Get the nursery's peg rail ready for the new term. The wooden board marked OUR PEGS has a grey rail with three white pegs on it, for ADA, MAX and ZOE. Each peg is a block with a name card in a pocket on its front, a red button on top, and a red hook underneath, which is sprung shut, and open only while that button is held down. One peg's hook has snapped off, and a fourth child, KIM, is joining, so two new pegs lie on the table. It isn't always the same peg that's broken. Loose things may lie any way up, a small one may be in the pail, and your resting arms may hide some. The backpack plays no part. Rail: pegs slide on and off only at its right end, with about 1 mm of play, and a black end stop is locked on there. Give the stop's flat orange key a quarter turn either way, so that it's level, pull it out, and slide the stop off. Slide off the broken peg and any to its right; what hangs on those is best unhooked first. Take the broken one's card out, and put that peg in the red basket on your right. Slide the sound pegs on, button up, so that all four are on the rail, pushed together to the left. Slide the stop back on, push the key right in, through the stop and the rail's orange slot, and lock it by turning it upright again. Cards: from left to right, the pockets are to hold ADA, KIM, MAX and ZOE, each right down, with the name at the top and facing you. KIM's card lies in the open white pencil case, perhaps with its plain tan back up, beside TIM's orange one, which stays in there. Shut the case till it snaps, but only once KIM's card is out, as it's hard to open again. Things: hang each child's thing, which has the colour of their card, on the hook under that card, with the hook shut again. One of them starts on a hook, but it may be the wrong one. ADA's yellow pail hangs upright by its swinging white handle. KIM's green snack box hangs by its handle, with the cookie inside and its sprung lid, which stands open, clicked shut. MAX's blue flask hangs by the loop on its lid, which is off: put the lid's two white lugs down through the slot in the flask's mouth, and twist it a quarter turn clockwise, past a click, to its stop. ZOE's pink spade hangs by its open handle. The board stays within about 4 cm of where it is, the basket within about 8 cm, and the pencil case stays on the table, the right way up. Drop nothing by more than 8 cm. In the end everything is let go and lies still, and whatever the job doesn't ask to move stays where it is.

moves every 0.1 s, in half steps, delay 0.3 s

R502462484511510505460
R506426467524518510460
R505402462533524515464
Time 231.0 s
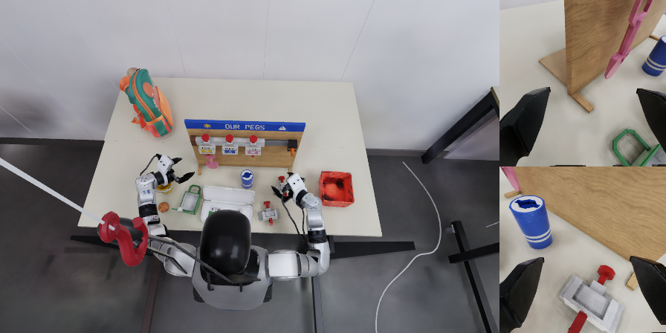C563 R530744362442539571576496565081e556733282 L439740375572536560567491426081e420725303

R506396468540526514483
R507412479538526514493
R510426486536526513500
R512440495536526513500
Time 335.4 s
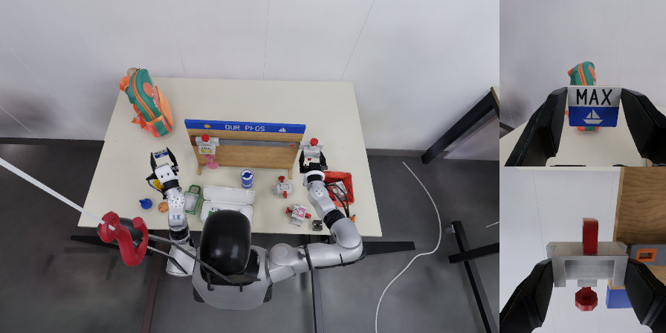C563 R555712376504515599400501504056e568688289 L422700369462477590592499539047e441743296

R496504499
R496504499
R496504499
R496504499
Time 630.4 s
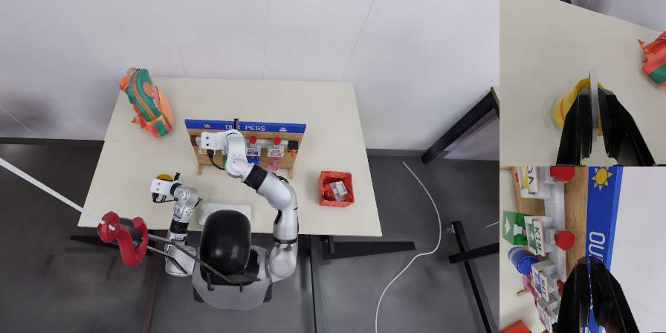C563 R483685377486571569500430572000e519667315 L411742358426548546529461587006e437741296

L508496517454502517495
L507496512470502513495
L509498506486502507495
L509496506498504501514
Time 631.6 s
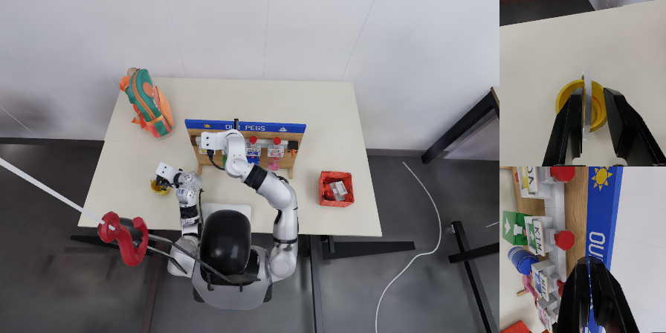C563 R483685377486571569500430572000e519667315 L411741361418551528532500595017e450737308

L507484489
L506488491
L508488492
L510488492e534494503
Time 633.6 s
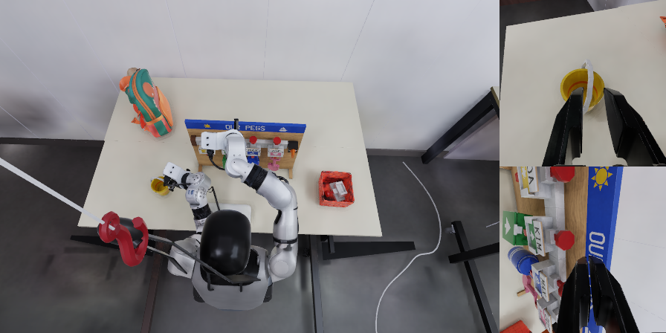C563 R483685377486571569500430572000e519667315 L419736358418551528532500595017e463735309

L448480524513514505540
L430476532517518506540
L450486525512516501531
L448482518514516503519
L444476517516518504507e457500499
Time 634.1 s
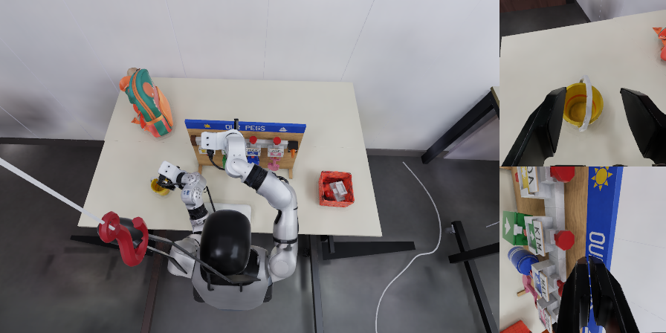C563 R483685377486571569500430572000e519667315 L412733361418545536538496592062e457736310

L428466517519520507500e443498498
L448476511514514502500
L430462501519516505500
L412446496526522504500
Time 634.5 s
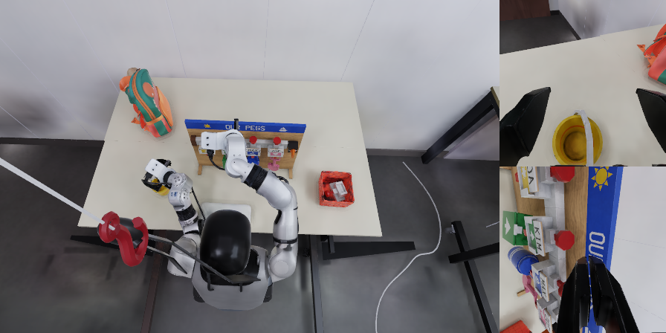C563 R483685377486571569500430572000e519667315 L402729365421538549548490587080e448736310

L391426474533520508500
L400428464536522505500
L405424445537514507500
L406422431539510508500
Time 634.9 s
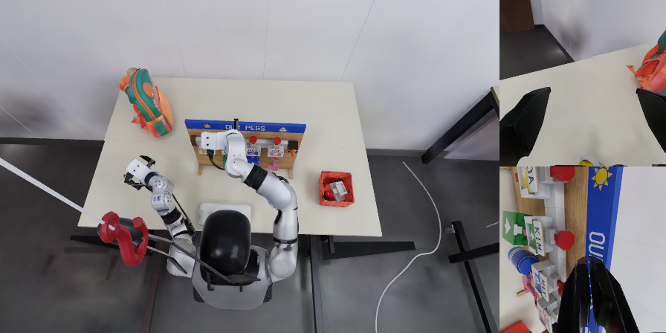C563 R483685377486571569500430572000e519667315 L387720365425527561558482579080e437735307

L413418418541506510500
L416414407542504515500
L435416415535508523500
L449416423529512530500
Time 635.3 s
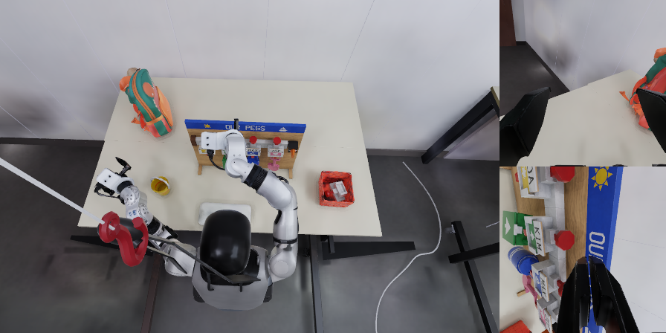C563 R483685377486571569500430572000e519667315 L374710357430512570566473570080e426733300

L483438463517520531500
L505462495505526530500
L527496523491530527500
L537514534483532525500
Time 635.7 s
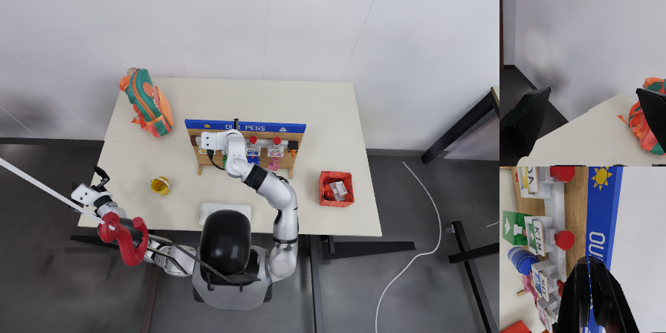C563 R483685377486571569500430572000e519667315 L364699345436492576575472560080e419732290

L541530535481532520500
L539536533481530518500
L526526519486520513500
L525528515485518511500
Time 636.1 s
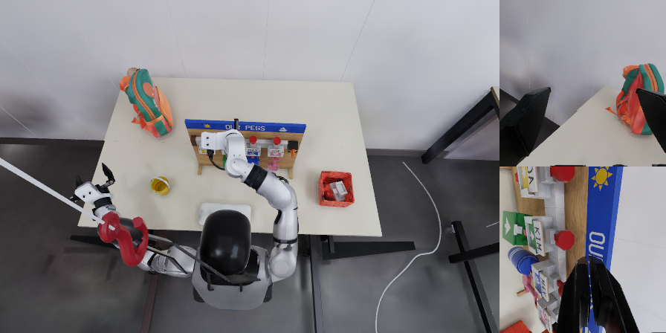C563 R483685377486571569500430572000e519667315 L372702352457491590590488541080e417731284

L527536515483518510500
L522532512485516509500
L523536508485518509500e491490479
L526544504482520508500e489490477
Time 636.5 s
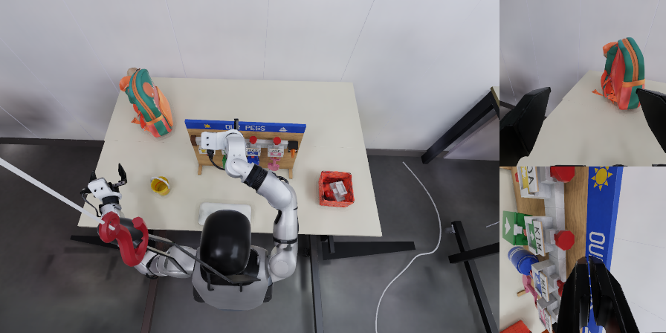C563 R483685377486571569500430572000e519667315 L378709357471499596596496529080e417731281

L524540502484518506500
L527538501487518503500
L524544496484518504500
L522546493484516504500
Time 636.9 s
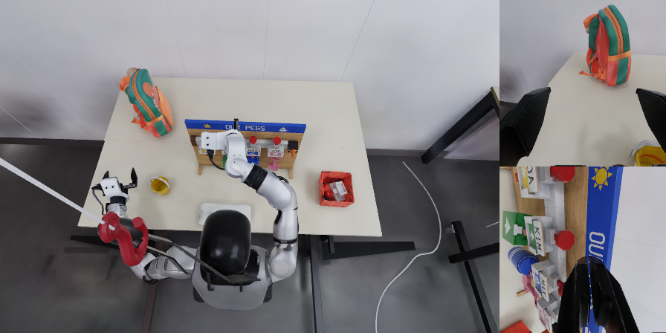C563 R483685377486571569500430572000e519667315 L386721360486513598599503514080e416731278

L519550488483516504500
L522548485483516504500
L518550484483516504500
L518546480483516504500
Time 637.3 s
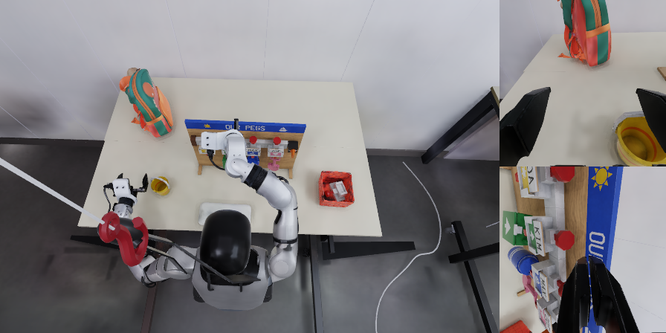C563 R483685377486571569500430572000e519667315 L394732360500524597600504499080e416730277

L516550477481516501500
L514546477483514502500
L502522484491508504500
L498516485493506504500
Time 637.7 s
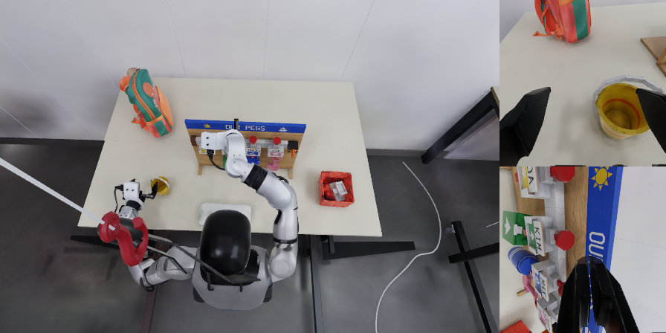C563 R483685377486571569500430572000e519667315 L400743358511536593599503487080e416730275

L496514484493504502500
L494516484493504502500
L490522483491500502500
L482524481489496503500
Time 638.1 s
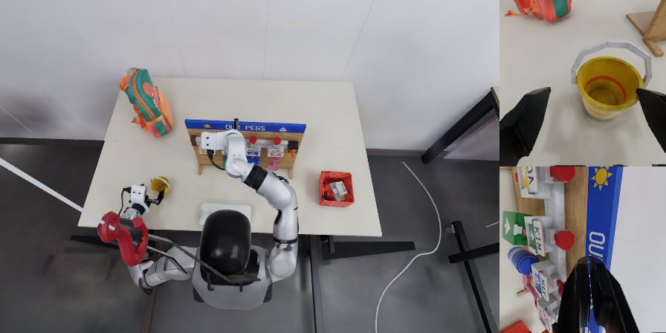C563 R483685377486571569500430572000e519667315 L406750356521543588597502475080e416730274

L478522482491494502500
L484500492500498502500
L485498494500498502500
L485498494500498502500
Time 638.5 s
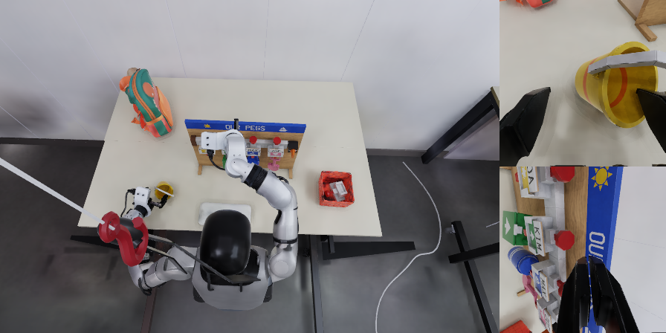C563 R483685377486571569500430572000e519667315 L408755354524549584596500472080e417730273

L483496494500498502500
L481490495
L478486498503496503500
L475482500505494505500
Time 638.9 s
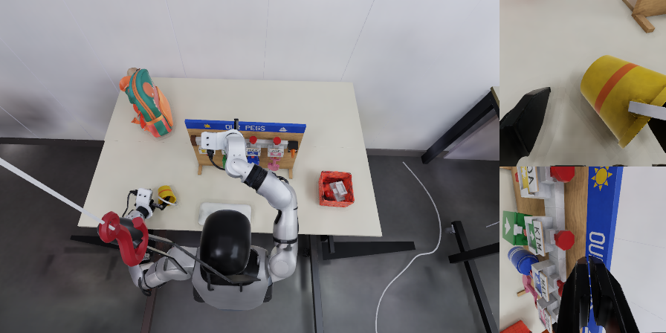C563 R483685377486571569500430572000e519667315 L409758353527551581595498470080e417730273

L475482500505494505500
L475480500505494503500
L477480500505494503500
L479482501505494503500
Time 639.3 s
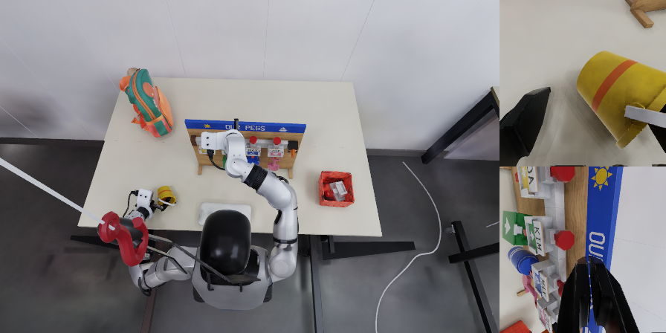C563 R483685377486571569500430572000e519667315 L410759352528552581595498469080e417730273

L485488500
L494494500
L498496500
hold
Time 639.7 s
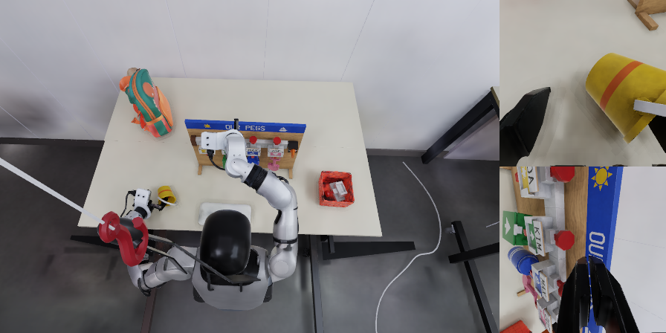C563 R483685377486571569500430572000e519667315 L407757352525551582596500471080e416730273

hold
hold
hold
L499502489
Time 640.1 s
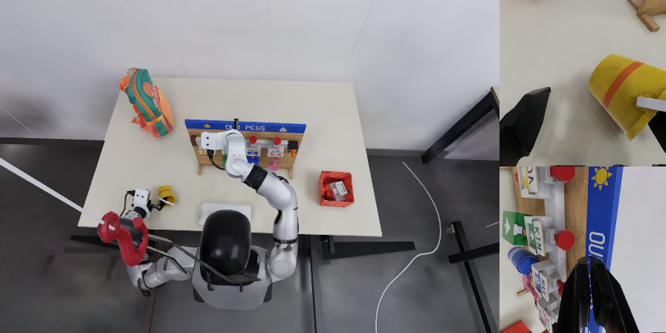C563 R483685377486571569500430572000e519667315 L407756352524551583596501471080e416730272

L498504477
L498502467
L500500467
L502498478
L501496482
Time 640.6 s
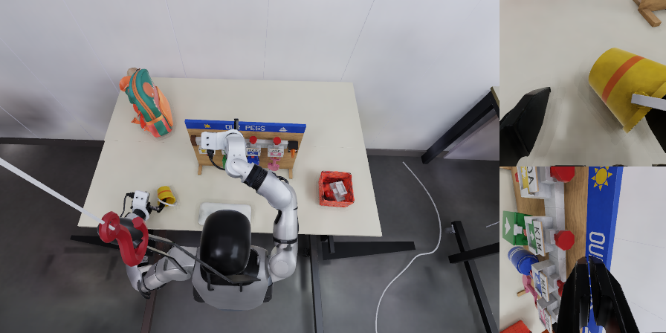C563 R483685377486571569500430572000e519667315 L406757349523552582596501472080e416729270

L499496481
L499498481
L498498483
L498498483
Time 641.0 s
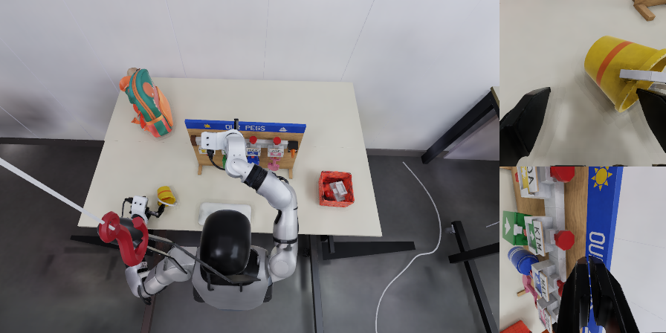C563 R483685377486571569500430572000e519667315 L405757344524552582596501472080e417729266

L498498483
L500500484
L501500490
L501500494
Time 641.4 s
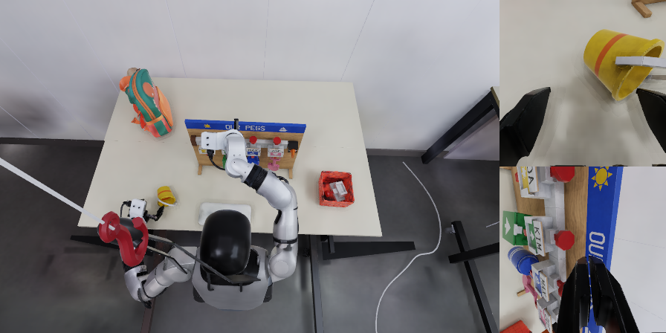C563 R483685377486571569500430572000e519667315 L405757342524551582596501472080e417729264

hold
hold
hold
hold
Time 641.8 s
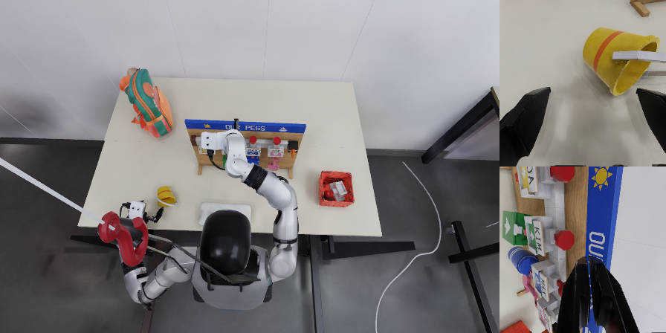C563 R483685377486571569500430572000e519667315 L405757340524551583596501472080e418728263

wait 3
L488470497
L475438492
L472406495
L479386503
L488392507499508504500
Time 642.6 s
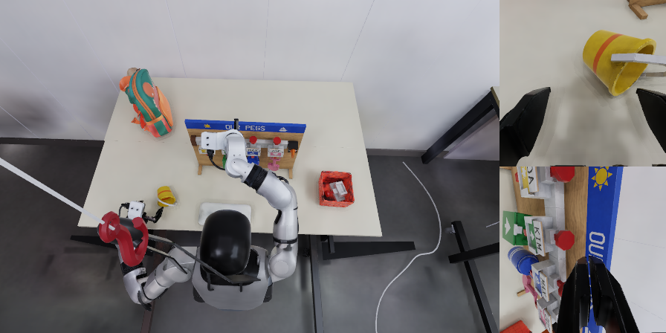C563 R483685377486571569500430572000e519667315 L404754340524551583596501471080e417727262

L494400509499516510500
L500440508498526516500
L503476505497530520500
L503498505497534526500
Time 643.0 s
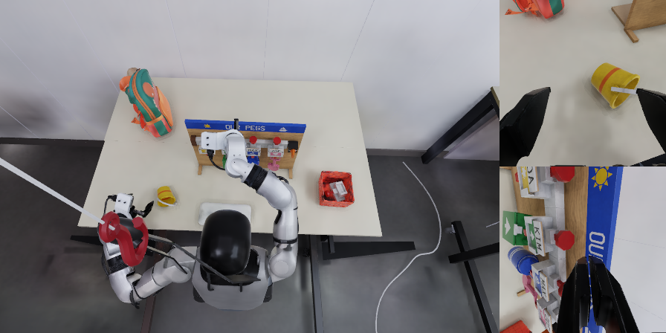C563 R483685377486571569500430572000e519667315 L401736340526552582594504467080e411718263

L505506505495536530500
L505506505495536530500
L505504505497536530500
L505504505497536528500
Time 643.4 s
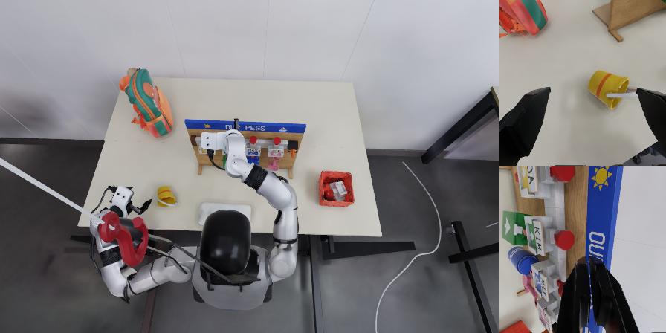C563 R483685377486571569500430572000e519667315 L403730342537557573583515446080e408712268

L505504505497538528500
L505506505495538530500
L505508503495536530500
L503508503495536530500
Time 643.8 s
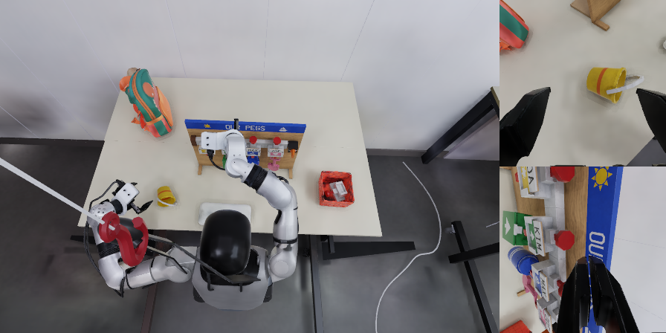C563 R483685377486571569500430572000e519667315 L405730343543565563564527428080e406708273

L505506503495536528500e498462532
L503508503495536530500e500458533
L505506503496536526500
L507504506498536524500
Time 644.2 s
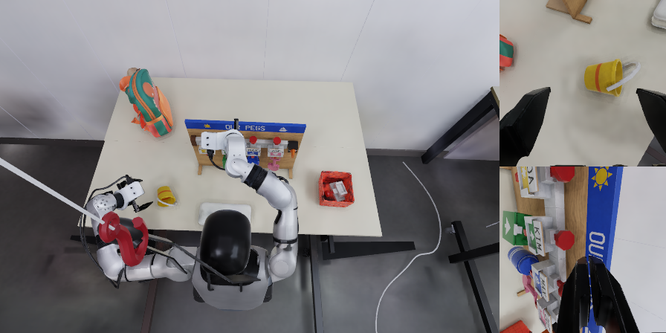C563 R483685377486571569500430572000e519667315 L407730344544574551540535415080e406704279

L503506503496536526500
L502510500493536529500
L498512500492534531500e507486537
L497516495490534532500e508490535
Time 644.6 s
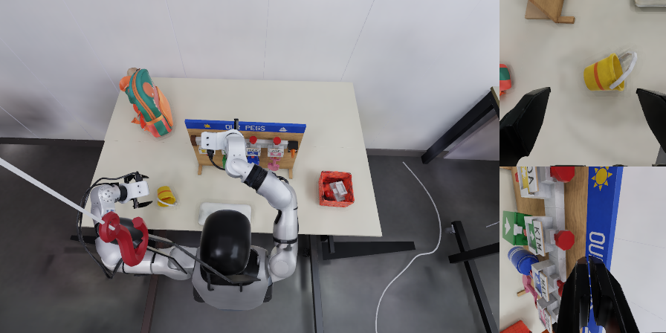C563 R483685377486571569500430572000e519667315 L411730346544580540512539409080e406699285

L495518495490534532500
L497516497490534531500
L496512499490534531500
L496510499492534531500
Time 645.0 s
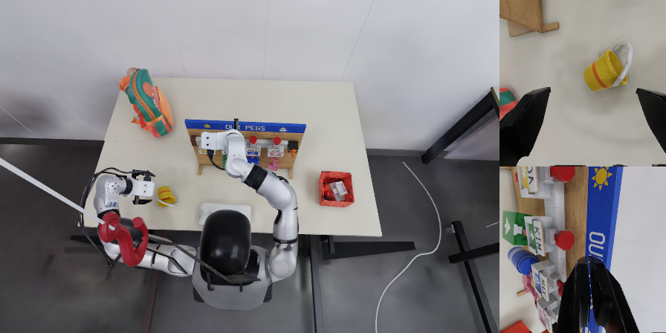C563 R483685377486571569500430572000e519667315 L413730347539587530487538408080e407698291

L496516493488534532500
L497514495490532531500
L497514495490532531500
L497514497493532529500
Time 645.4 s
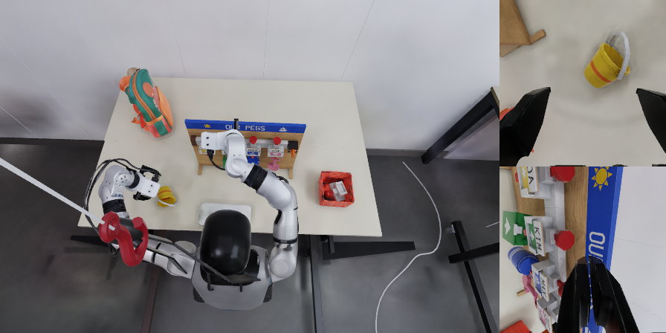C563 R483685377486571569500430572000e519667315 L415730348527594520455531416080e410696298

L498510500493534529500
L498508501495534530500
L497504503494534532500
L499504504494534532500
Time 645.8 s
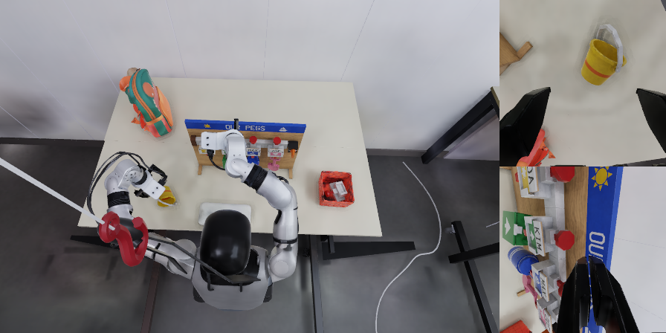C563 R483685377486571569500430572000e519667315 L417731349515598512433519428080e412692303

L500502506497536530500
L499508504495536530500
L500508508497536530500
L497530512498526522500
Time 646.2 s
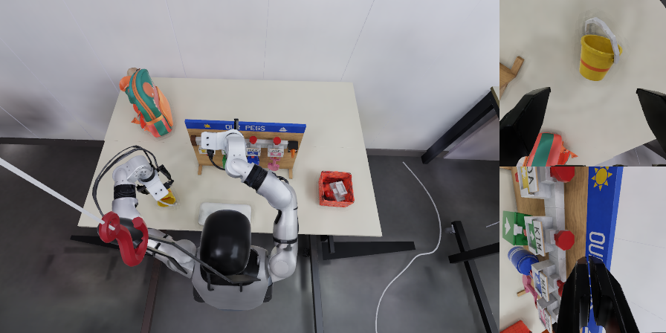C563 R483685377486571569500430572000e519667315 L418732349500600508416504445080e415691307

L491548510500514515500
L489550512504506509500e503502505
L493526513505502505500e503492503
L489522510503500505500
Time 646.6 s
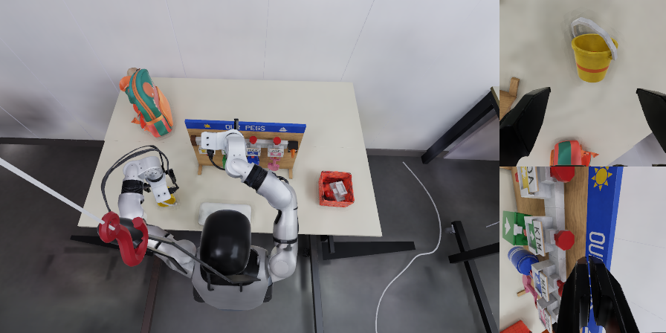C563 R483685377486571569500430572000e519667315 L419736349490599505408493461080e416691309

L486528505
L488524507503496503500
L489516512505496503500
L493510513506496501500
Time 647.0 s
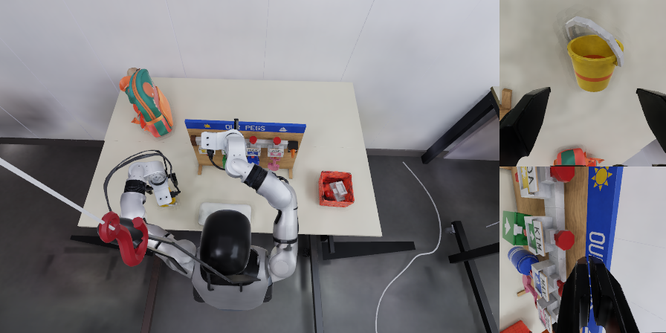C563 R483685377486571569500430572000e519667315 L418743350488599506407491465080e416692310

L493510513506496501500
L493510513504496501500
L493510513503496503500
L493506511
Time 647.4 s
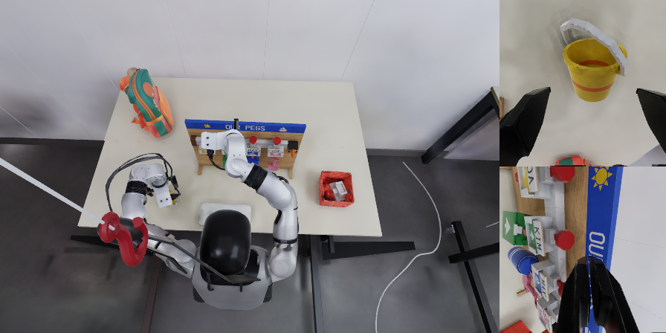C563 R483685377486571569500430572000e519667315 L418748350488599506407491465080e416694310

L492500508505496503500
L494496509506496501500
L494494509
L493492511
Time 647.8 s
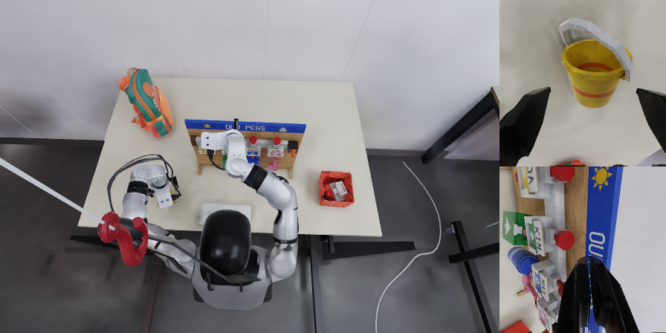C563 R483685377486571569500430572000e519667315 L417751350487599506407490464080e417695310

L491492510
L492492508
L496494507
L497496505
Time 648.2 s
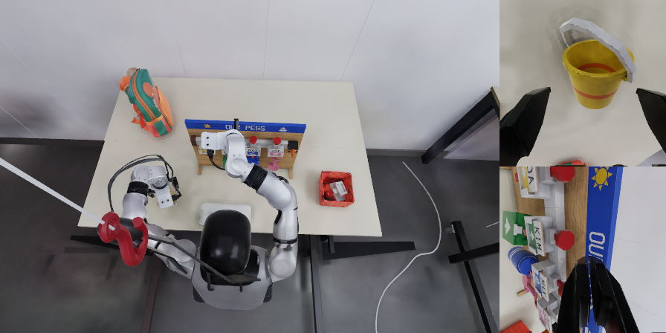C563 R483685377486571569500430572000e519667315 L417751350488599506407491464080e416695310

L497496503
hold
hold
hold
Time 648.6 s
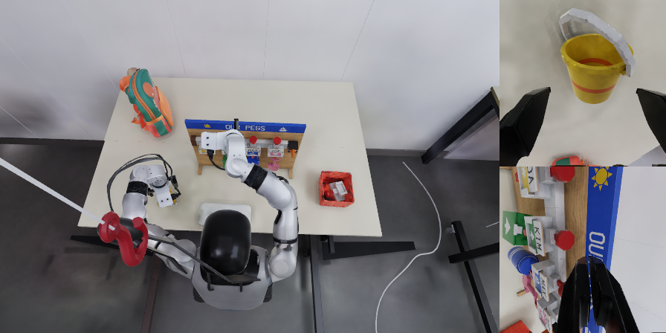C563 R483685377486571569500430572000e519667315 L416750351487599508408491462080e417694310

hold
L498518500499502498500
L496534499499502496500
L492540498
L492530500500500498500
L494524500
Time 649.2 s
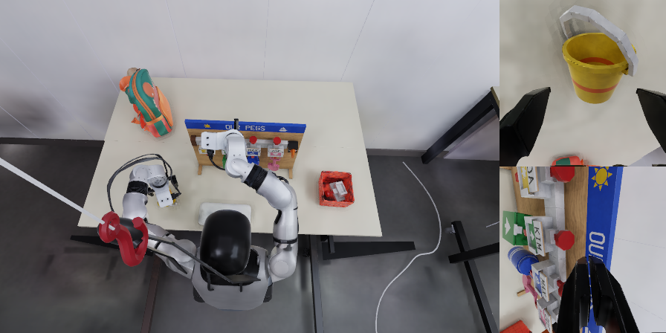C563 R483685377486571569500430572000e519667315 L417752351489599507407492463080e417695311

L494520500
L496520501
L495518503
L494518500
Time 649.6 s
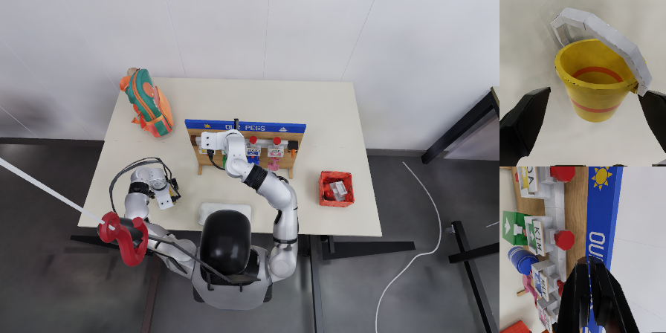C563 R483685377486571569500430572000e519667315 L416757351490599507407493464080e417697311

L494518500
L496512501
L496506501
L496502499
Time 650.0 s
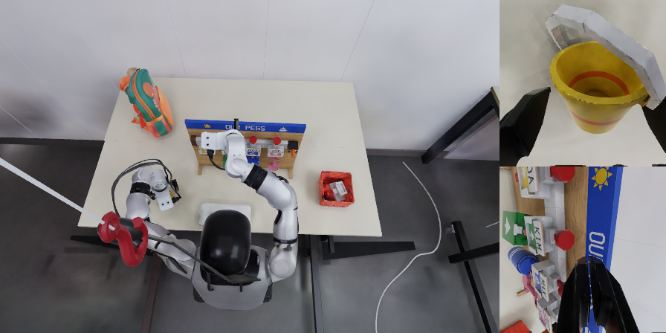C563 R483685377486571569500430572000e519667315 L416760351490599507407493464080e418699312

L497502497498500500460
L499502498498500500460
L497502497500498500460
L498500500500500500460
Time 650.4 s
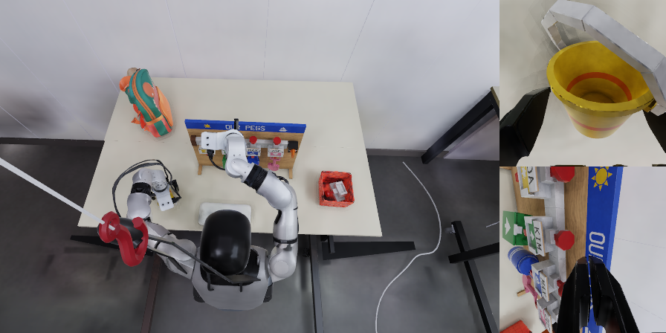C563 R483685377486571569500430572000e519667315 L416761352490599507407494464067e418699312

L500502500500500500460
L498500500500500500460
hold
hold
